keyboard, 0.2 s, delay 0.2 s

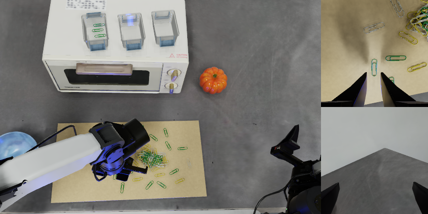R 398 660 228, 37 7 92, 88 30 -38, 88. L -61 823 178, 0 100 -2, 98 0 -22, 16. Camera 857, 7 91 41, 100 -7 0

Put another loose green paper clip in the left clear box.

L> f1
